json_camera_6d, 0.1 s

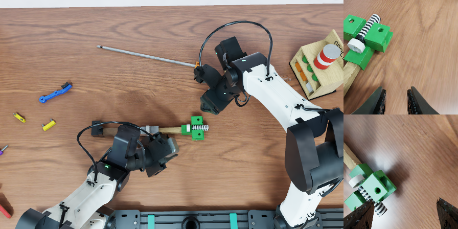R 114 -36 869, -34 30 89, 64 -62 45, 58. L 1 110 849, 78 -8 63, 36 87 -34, 18. Camera 905, -4 -33 -94
{"right": {"position": [0.114, -0.036, 0.869], "rotation": [-0.694, -0.720, -0.018, 0.635, -0.625, 0.454], "gripper": 0.058}, "left": {"position": [0.001, 0.110, 0.849], "rotation": [0.516, -0.490, -0.703, 0.363, 0.868, -0.339], "gripper": 0.018}}

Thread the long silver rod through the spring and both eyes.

{"right": {"position": [0.114, -0.078, 0.871], "rotation": [-0.266, -0.950, 0.166, 0.895, -0.179, 0.409], "gripper": 0.059}, "left": {"position": [0.001, 0.110, 0.850], "rotation": [0.516, -0.489, -0.703, 0.361, 0.869, -0.339], "gripper": 0.018}}
